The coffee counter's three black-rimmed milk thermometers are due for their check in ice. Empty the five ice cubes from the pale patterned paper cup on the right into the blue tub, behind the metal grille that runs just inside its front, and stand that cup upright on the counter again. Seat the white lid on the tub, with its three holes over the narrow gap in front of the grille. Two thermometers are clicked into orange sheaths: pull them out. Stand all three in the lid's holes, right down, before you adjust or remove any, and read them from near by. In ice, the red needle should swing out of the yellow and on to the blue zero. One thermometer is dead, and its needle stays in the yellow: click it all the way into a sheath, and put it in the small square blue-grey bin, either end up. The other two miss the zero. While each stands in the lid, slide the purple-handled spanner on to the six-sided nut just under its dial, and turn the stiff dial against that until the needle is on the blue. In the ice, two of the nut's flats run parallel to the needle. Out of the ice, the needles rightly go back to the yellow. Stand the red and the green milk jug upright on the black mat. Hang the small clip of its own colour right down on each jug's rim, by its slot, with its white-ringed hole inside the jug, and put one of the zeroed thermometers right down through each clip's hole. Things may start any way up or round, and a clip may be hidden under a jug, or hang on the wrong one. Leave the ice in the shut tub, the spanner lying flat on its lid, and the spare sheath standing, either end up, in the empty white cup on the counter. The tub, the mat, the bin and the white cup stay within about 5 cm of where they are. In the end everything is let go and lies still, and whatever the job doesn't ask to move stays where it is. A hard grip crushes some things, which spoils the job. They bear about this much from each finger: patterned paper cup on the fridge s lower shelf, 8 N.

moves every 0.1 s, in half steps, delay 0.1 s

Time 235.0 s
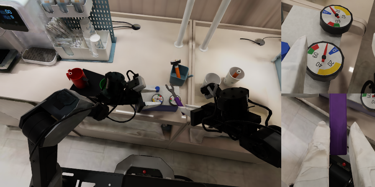C563 R538634302450568554586531541016 L518648320593534516520490403061

R499546476505496489490 L485516510504510502500
R500544478507494489490 L485516512504512500500
R502552480510496485490 L483516514508518499500
R503570470508496481490 L478522520508518501500
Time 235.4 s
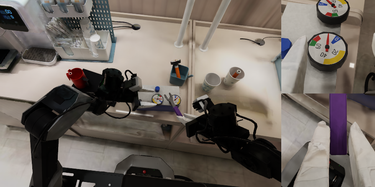C563 R538644297456569557588519544016 L515651321594533506508496400061

R500548478505496487490 L486516516504510500500
R498544482503496490490 L493508511
R499540488507496489490 L498504502
R499544486505496489490
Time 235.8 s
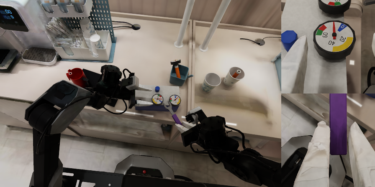C563 R539655293462570560588508547016 L513653323595533501501499400061

R500540486503498490490
R499528490505498491490
R497514494
R494508505
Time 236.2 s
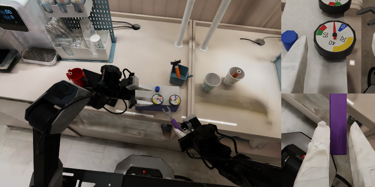C563 R539662291465572560588502548016 L513653323595533501501499400061

R493506511
R491508513
R491506513502498500490
R492504515
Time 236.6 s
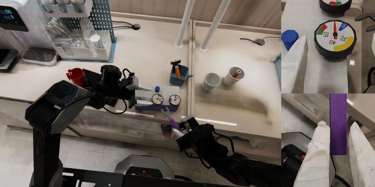C563 R538663293465571561587501549016 L513653323595533501501499400061

R492504515502500500490
R495502509
R496498504
R498498504
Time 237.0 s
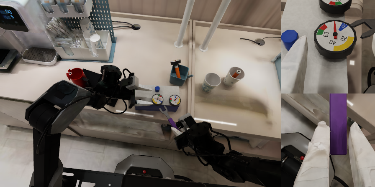C563 R537664294465572560587500549016 L513653323595533501501499400061

R498496504
R498496502
R498496502
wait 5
R498502498 L508518501500502500500
R496502496500496500490 L516534500
R497502494 L516538498500504502500
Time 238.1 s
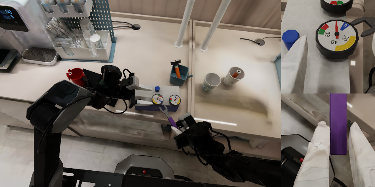C563 R537664295465571561587500549016 L513655323595532501501499400061

R500502496 L520528496
R500504496 L522516498
R500504496 L522512498
R500504496 L518512496
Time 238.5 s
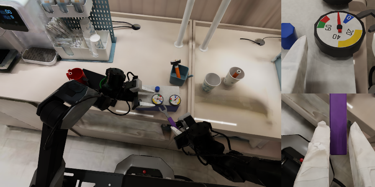C563 R536664294465571561587500550016 L517660324594533500500499400061

L512506497
L514504497
L516504498
L520504496
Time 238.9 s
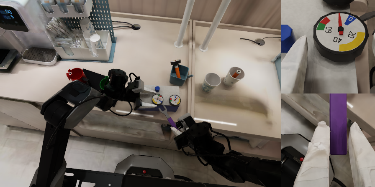C563 R536664294465571561586500550016 L518661324594533500500499400061

L518506496
L514502497
L508500497
L504500498500500500460
